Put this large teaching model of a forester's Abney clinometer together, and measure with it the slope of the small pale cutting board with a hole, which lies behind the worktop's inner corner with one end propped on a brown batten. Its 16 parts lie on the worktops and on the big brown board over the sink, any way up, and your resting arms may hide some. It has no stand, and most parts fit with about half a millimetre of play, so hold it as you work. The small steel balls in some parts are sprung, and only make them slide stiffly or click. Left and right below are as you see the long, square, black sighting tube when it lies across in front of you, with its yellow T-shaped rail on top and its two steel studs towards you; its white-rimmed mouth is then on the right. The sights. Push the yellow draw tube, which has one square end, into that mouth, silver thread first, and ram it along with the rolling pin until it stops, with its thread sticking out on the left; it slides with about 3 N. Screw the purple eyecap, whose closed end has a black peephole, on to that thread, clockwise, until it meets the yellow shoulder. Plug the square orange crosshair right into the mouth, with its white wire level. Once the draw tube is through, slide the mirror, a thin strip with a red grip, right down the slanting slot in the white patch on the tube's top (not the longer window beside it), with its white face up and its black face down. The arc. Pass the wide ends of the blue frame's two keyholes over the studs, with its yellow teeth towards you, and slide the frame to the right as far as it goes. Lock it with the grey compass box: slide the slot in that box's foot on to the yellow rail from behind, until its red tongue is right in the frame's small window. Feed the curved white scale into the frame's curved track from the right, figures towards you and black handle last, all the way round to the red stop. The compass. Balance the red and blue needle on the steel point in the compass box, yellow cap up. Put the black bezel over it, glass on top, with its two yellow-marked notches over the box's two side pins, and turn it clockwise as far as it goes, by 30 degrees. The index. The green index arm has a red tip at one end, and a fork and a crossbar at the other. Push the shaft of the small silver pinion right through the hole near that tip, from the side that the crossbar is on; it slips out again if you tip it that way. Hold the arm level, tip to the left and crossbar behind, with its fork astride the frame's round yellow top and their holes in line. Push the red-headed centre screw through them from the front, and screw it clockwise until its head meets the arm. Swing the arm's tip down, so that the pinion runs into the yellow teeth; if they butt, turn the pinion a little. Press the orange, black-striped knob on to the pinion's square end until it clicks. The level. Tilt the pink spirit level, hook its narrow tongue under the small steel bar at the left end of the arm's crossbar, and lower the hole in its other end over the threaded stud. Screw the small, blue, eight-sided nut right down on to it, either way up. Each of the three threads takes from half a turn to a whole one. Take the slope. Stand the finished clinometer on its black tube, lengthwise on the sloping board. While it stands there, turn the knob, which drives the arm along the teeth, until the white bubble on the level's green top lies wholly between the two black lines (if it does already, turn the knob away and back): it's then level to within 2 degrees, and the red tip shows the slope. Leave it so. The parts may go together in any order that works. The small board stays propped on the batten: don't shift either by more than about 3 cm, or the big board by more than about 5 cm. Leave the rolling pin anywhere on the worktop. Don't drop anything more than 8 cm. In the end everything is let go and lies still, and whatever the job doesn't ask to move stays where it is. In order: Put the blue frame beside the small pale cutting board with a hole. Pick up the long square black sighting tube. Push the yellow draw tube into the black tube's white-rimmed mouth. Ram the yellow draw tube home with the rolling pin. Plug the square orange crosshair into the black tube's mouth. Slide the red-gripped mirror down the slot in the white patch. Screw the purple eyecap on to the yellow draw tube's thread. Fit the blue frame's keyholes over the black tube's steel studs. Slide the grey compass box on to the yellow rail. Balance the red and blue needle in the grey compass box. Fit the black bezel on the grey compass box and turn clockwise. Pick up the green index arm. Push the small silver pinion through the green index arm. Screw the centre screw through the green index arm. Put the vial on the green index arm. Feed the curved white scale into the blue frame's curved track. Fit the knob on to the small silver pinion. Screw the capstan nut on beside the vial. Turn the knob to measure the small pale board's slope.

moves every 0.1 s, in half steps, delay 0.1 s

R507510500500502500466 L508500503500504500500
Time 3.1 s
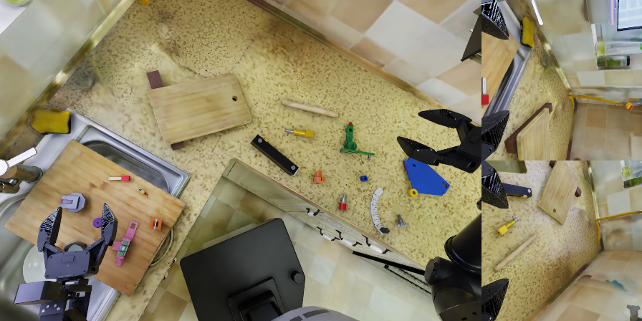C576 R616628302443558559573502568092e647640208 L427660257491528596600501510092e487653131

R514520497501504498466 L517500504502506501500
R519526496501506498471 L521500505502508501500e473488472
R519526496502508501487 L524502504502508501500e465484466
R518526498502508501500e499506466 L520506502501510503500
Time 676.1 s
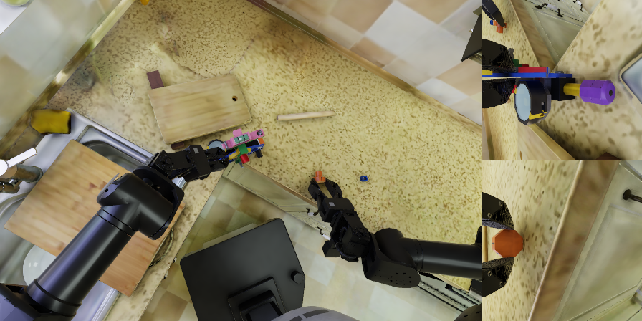C576 R594698275501571571400501501037e668613213 L514682288565571527462499592006e440606197

R499500502500500500463 L502502497
R499500502500500500463 L502502497
L502502497
L502502497
L502502497
L502502497
L502502497
L502502497
L502502497
L502502497
L502502497
L502502497
L502502497
L502502497
L502502497
R498488499 L502502497
R497476501 L502502497
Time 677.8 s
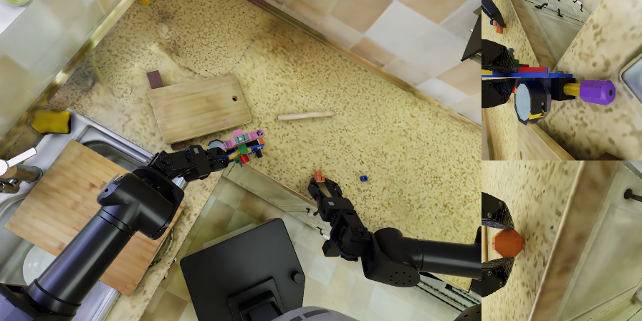C576 R593697276501571571400501501037e668613214 L514682288565571527462499592006e440606197

R494468501501500503490 L502504497
R497474501 L501504498
R491478499499498504490 L501504498
R485480497498496506490 L503504499
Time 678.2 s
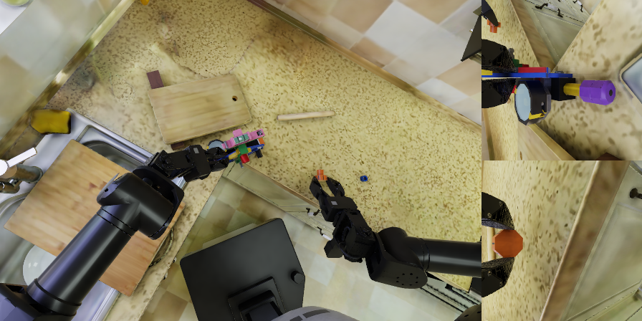C576 R592692276500571571400499501037e669609215 L514682288565571527462499593006e440606197

R480476498499496509490 L503504499
R480478498499498509490 L501504498
R480478498500498507490 L500504500497500501495
R487484498 L500504500
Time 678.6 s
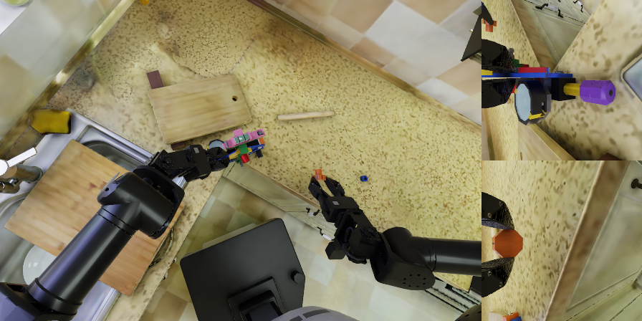C576 R589688276495571570400494499037e669607216 L515682289565571527462500593006e441606198

R483486500500496507490 L500504500
R476488500499496512490 L498506499
R472488498499496512490 L498506499
R472490495498496511490 L498506499
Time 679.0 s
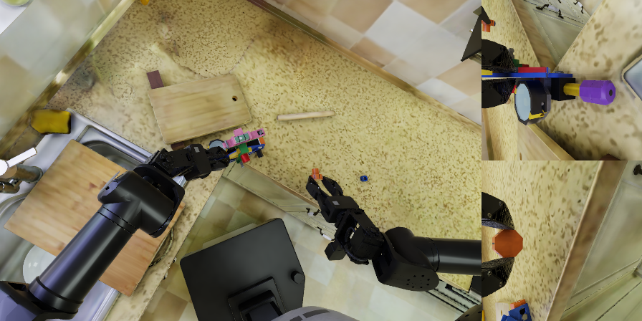C576 R585686276489571570401488497037e669606217 L515682289565571526462500593006e441606198

R471488497499496512490 L498506499
R471486500499496512490 L498506499
R481492499499498509490 L498506499
R481490499499496509490 L498506499
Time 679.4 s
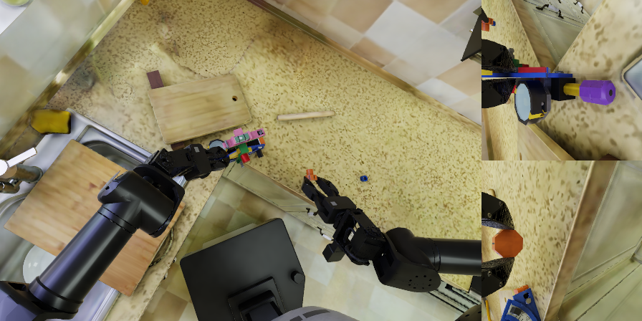C576 R579684275482571568402480494037e669606217 L515682289565571526462500593006e441606198

R475490497498496511490 L498506499
R472490498499496512490 L498506499
R470488498499496512490 L498506499
R471488497499496512490 L498506499
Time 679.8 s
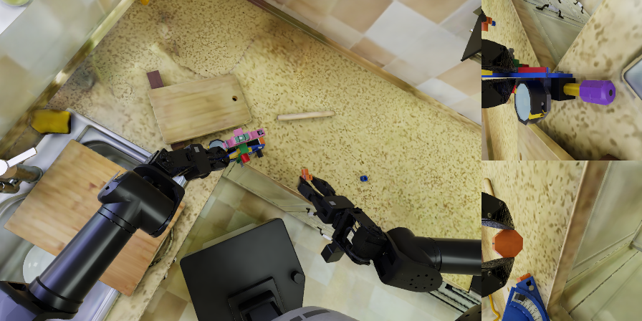C576 R574682275475570567404474492037e669606217 L515682289565571526462500593006e441606198

R472488498499496512490 L498506499
R473492496498496513490 L498506499
R471492497498496513490 L498506499
R471494497498496513490 L498506499
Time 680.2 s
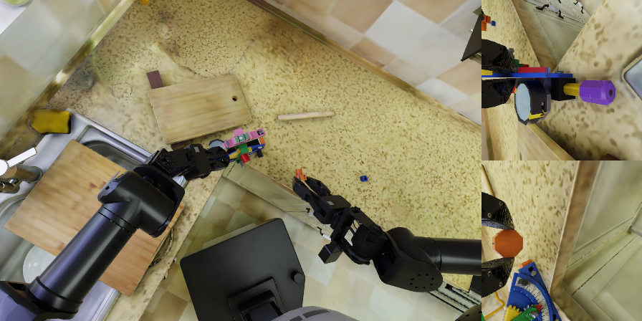C576 R569680274467568565407466489037e669606217 L515682289565571526462500593006e441606198

R471494497498494513490 L498506499
R472492498498496513490 L498506499
R480494498499498509490e500510490 L498506499
R478496497498496511490 L498506499
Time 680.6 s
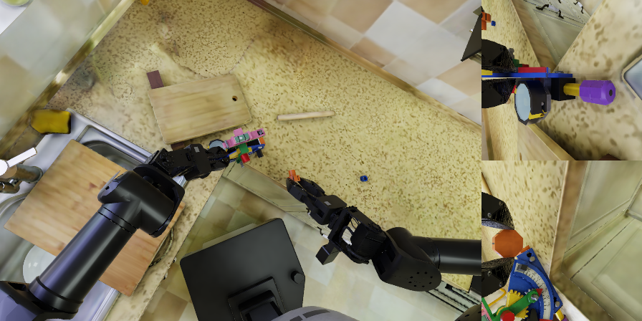C576 R563679273459566563411457487037e669608217 L515682289565571526462500593006e441606198

R475498495496496512490 L498506499
R473500496498496513490 L498506499
R470498494497494515490 L498506499
R473500493496494512490 L498506499
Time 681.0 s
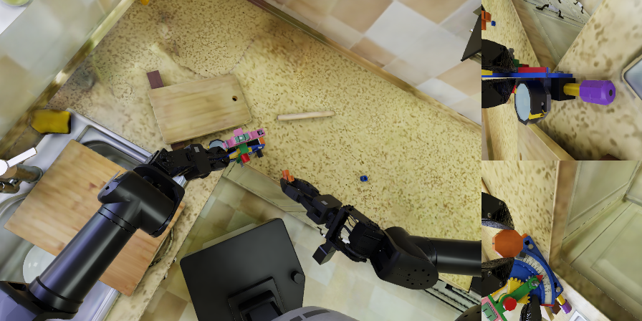C576 R557678272451563561415449485037e668610215 L515682289565571526462500593006e441606198

R473500496496496512490 L498506499
R471500497497496515490 L498506499
R470500494497494515490 L498506499
R471502492497494515490 L498506499
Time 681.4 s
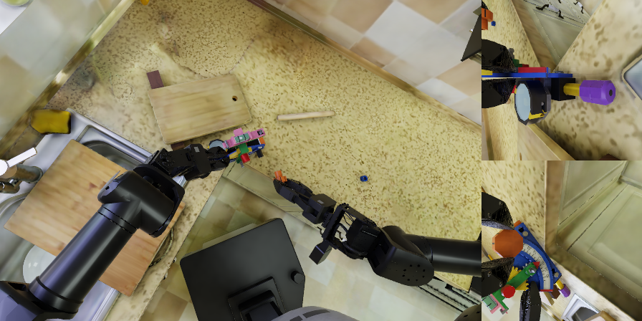C576 R551678272443559557421441483037e668612215 L515682289565571526462500593006e441606198

R476502493496496512490 L498506499
R476504493496496512490 L498506499
R473500493497494515490 L498506499
R471502492496494517490 L498506499
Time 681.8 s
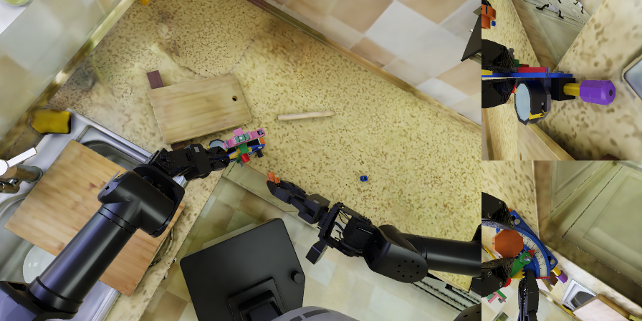C576 R546678270435554554429433481037e667615214 L515682289565571526462500593006e441606198

R471502492495494514490 L498506499
R480502494496496509490 L498506499
R481502496498496511490e494518488 L498506499
R477506494498494513490e493520485 L498506499
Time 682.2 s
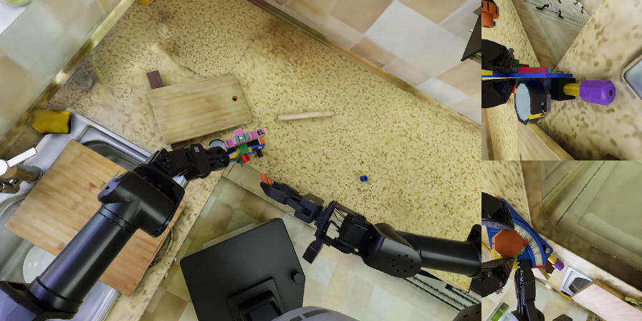C576 R540678269427548549437425480037e665618213 L515682289565571526462500593006e441606198

R480508494495496514490 L498506499
R483508493495496511490 L498506499
R482506495498496511490 L498506499
R485504497499498509490 L498506499
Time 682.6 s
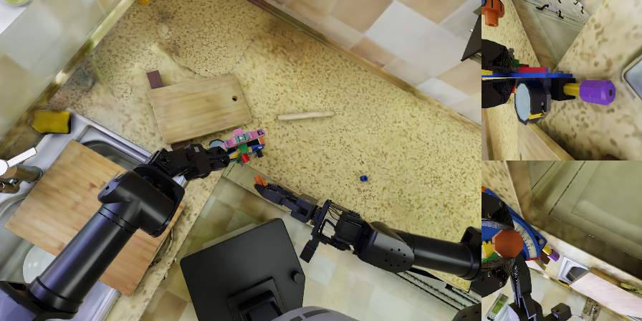C576 R536679268422543546444420480037e664621211 L515682289565571526462500593006e441606198

R489508495498498506490 L498506499
R489508495498498506490 L498506499
R489510495497498505490 L498506499
R492510494497498505490 L498506499
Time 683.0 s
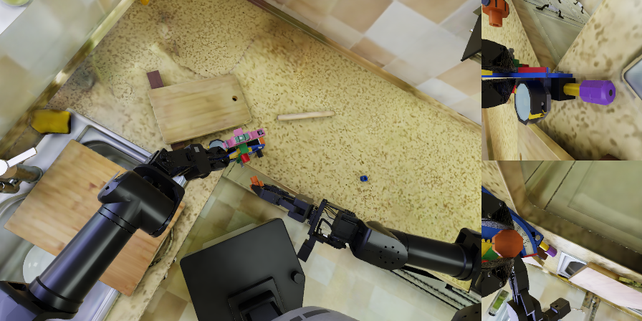C576 R534680268420540545448417480037e662623210 L515682289565571526462500593006e441606198

R493508495498498506490 L498506499
R493508495 L498506499
R493508495498498503490 L498506499
R492506497 L498506499
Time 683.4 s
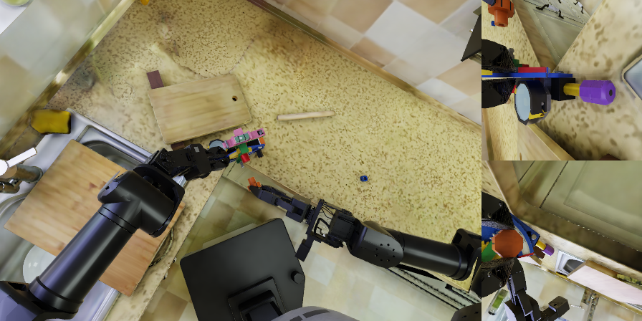C576 R532681267418538543451415481037e661625210 L515682289565571526462500593006e441606198

R494506498499498504490 L498506499
R493504495 L498506499
R498506496 L498506499
R496504495 L498506499
